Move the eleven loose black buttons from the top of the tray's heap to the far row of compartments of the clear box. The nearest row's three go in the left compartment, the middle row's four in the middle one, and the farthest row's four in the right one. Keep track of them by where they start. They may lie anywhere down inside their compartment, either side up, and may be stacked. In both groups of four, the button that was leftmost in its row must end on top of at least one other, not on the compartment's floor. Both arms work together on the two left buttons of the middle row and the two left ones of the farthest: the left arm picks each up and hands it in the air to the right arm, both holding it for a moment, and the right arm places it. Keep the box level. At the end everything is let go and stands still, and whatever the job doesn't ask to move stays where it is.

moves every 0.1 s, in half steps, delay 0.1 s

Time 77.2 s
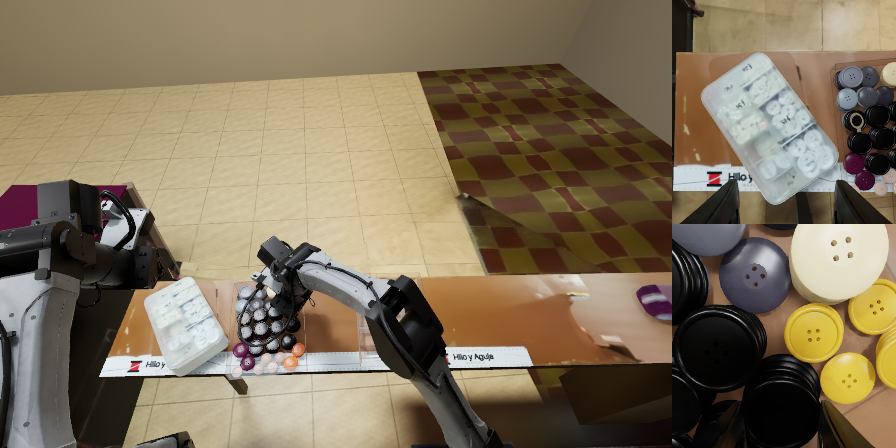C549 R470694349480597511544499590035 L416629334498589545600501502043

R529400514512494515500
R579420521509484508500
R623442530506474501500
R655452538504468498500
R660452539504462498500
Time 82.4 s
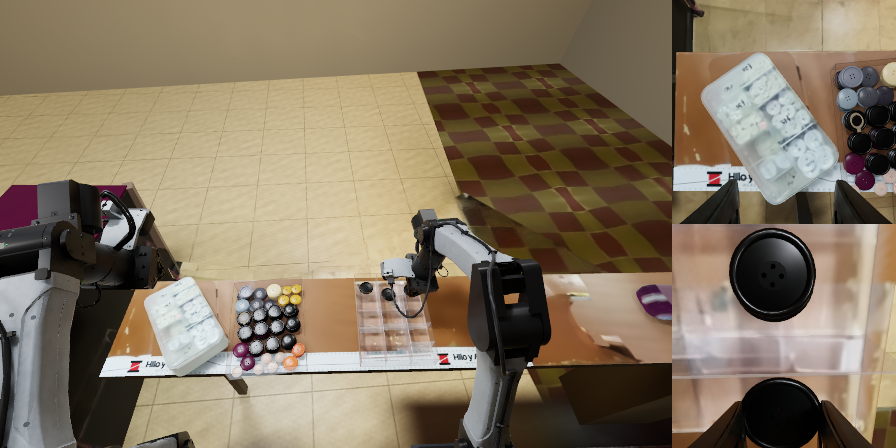C549 R551695363487599502493497600035 L416629334498589545600501502043

R500528493491500499500
R500526493491500499500
R501520494494500499500
R499510497
R499504497
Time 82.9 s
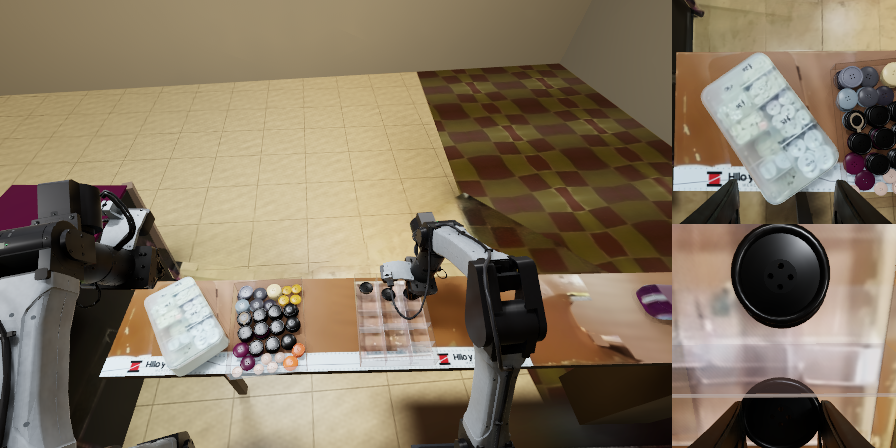C549 R551698362488599499493500600035 L416629334498589545600501502043

hold
hold
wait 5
R499500502500500500515
R499500502500500500515
R499500502500500500508
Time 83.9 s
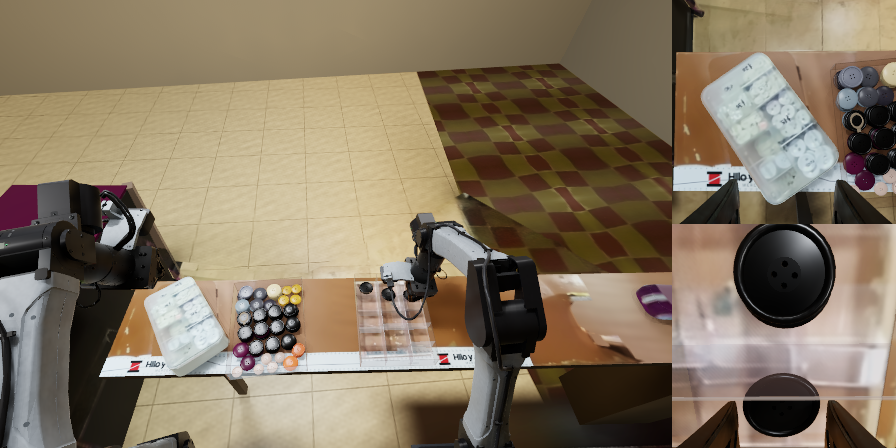C549 R551699361488599498493501600045 L416629334498589545600501502043

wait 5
R499474502506500501500
R501452503512500503500
R501416503519500503500
R498382503528500504500
R487384501527502505500
R476404497523504505500
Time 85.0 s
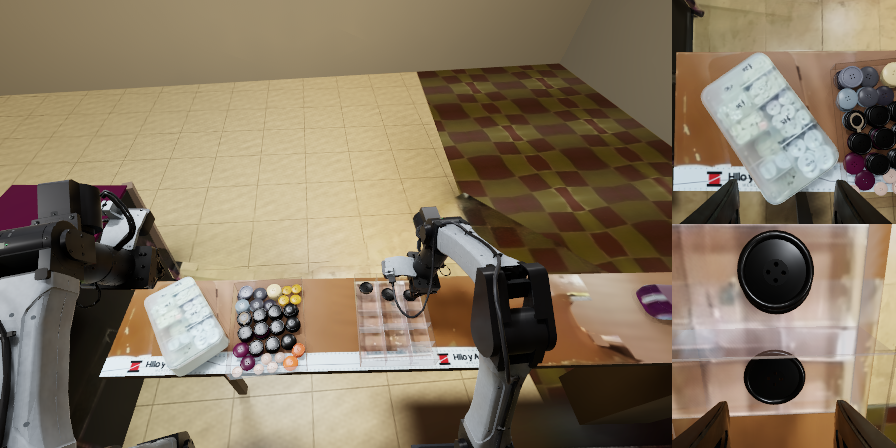C549 R551689362487599506493493600049 L416629334498589545600501502043

R433444486510512506500
R389466478504520509500
R354474472500528512500
R347474470499536513500
R344474478499542516500
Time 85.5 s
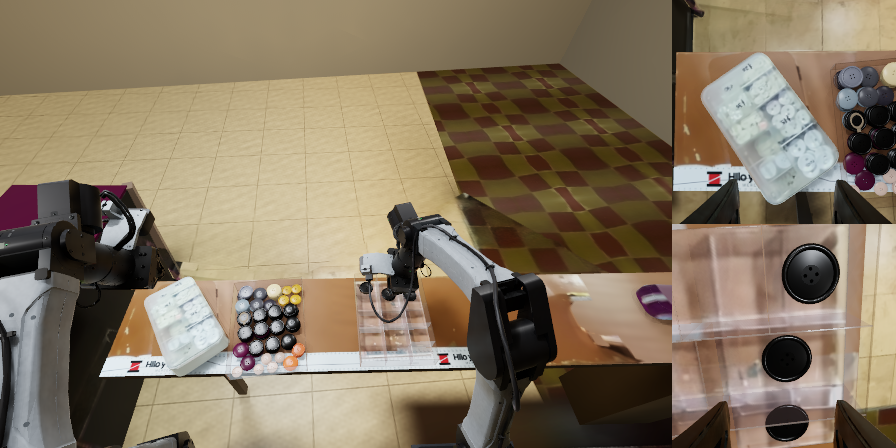C549 R533683358485598510499490599049 L416629334498589545600501502043

R341474486499546516500
R340482487498548515500
R340488484496548514500
R340488484496546514500
R341486486497546517500
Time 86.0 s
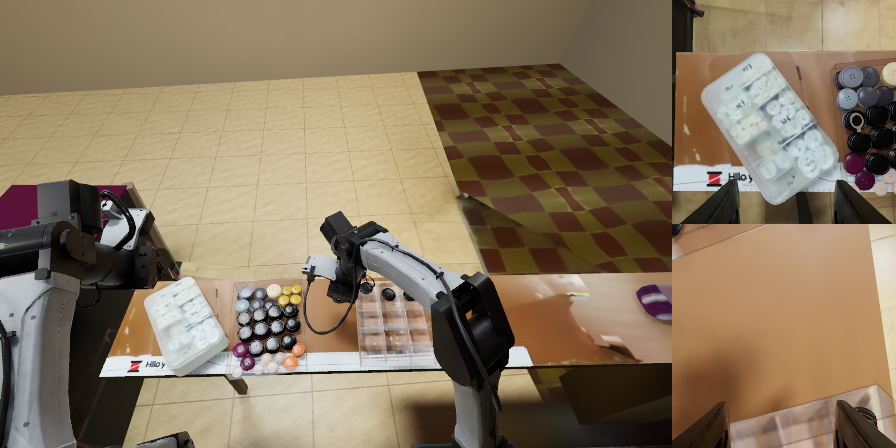C549 R498682353480597511519493598049 L416629334498589545600501502043

R344488482495546516500
R347492477493546515500
R376500479495538511500
R405506483496532510500
R448510489499524506500
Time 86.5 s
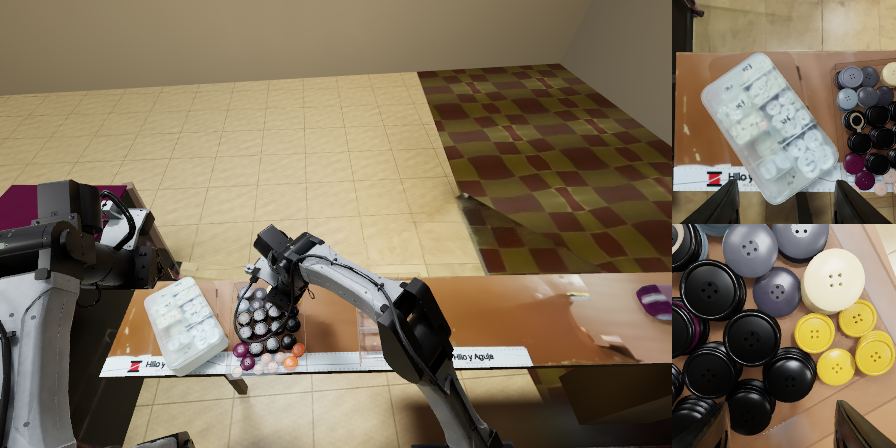C549 R467684347475596513539498592049 L416629334498589545600501502043

R473510495501516506500
R487502501502510504500
R496504495
R499504494
R499504494
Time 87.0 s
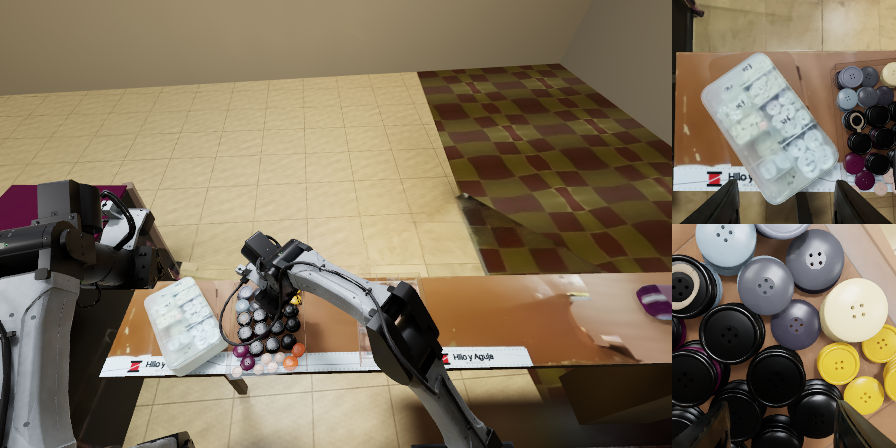C549 R462685347474595515547499588049 L416629334498589545600501502043

R499504494
R499504494
R499504494
R500504496
R501504498
hold
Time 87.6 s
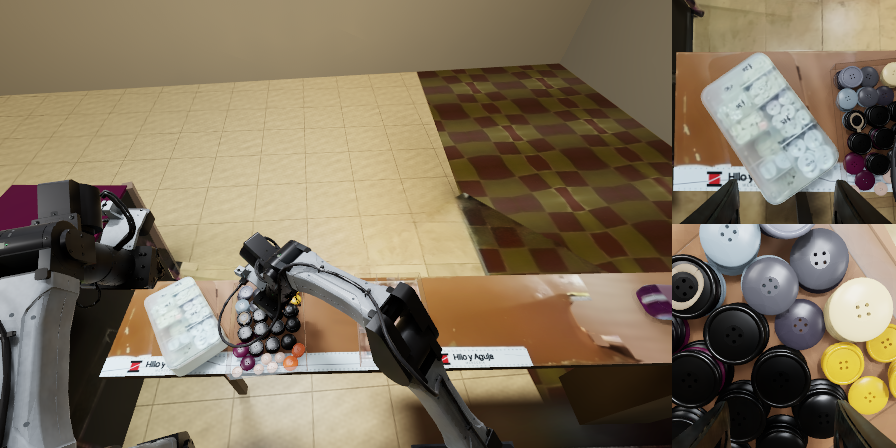C549 R461685347474595515547499588049 L416629334498589545600501502043

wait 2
R498516499
R497528501
R498526499
R498524499
R496518500
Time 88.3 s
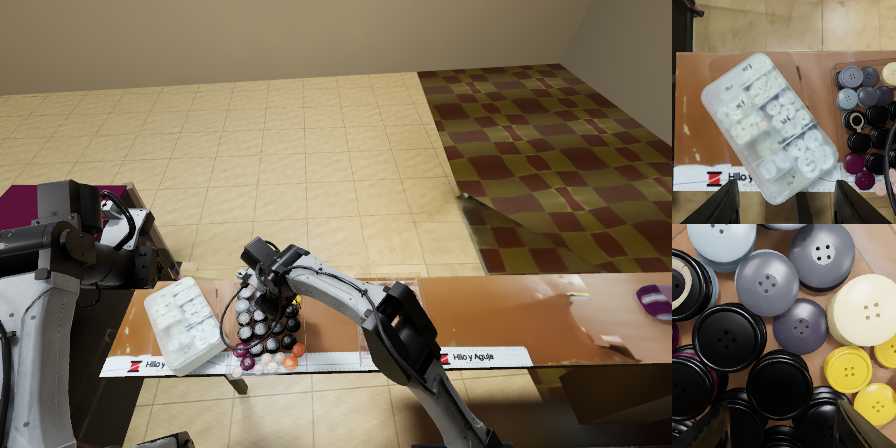C549 R461689347475596515547499588049 L416629334498589545600501502043

R496518500
R497518501
R498514499
R500514500
R500514500
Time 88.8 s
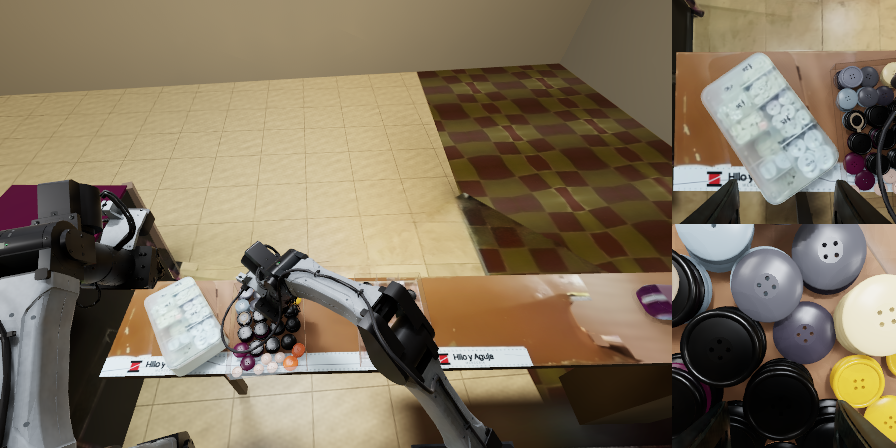C549 R461693347475596515547499588049 L416629334498589545600501502043

R498512499
R500506500
hold
hold
hold
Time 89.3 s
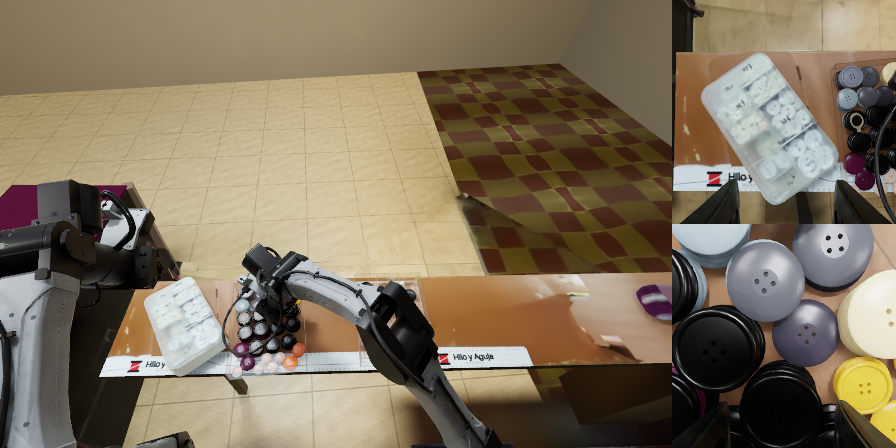C549 R461695347475596515547499588049 L416629334498589545600501502043

hold
R497500501500500500483
R499500502500500500483
R497500501500500500491
hold
hold
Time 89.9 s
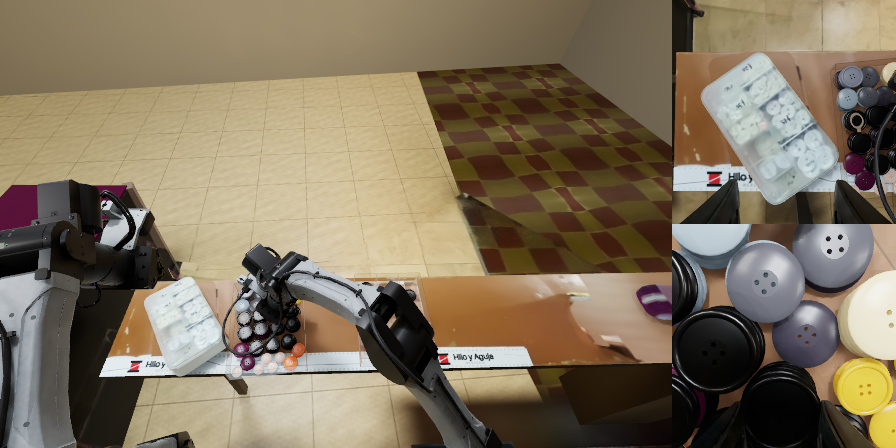C549 R461695347475596515547499588035 L416629334498589545600501502043

hold
R497498501502500501507
hold
R497488501
R499476502502500504500
R496444502506500509500
R495412504510500514500
R510402506512498515500 L500500500500500500506
R522394509512494515500 L500500500500500500506
R572408517508486510500 L508512503497504501500
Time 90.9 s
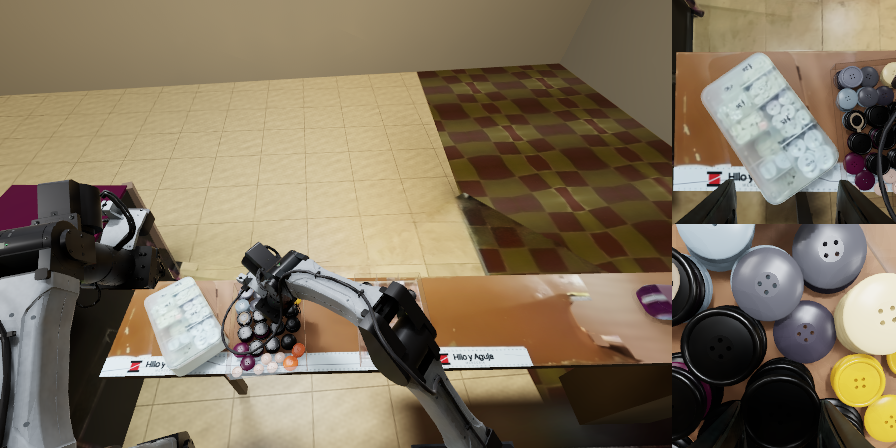C549 R461691346473595516547498588035 L416629334498589545600501502047

R616434523503478502500 L516524505494508501500
R654454533502472497500 L540566516482518503500
R663460534500466496500 L562600525472530506500
R659458524500458496500 L576630529464536508500
R654456521502454497500 L578642530460538511500
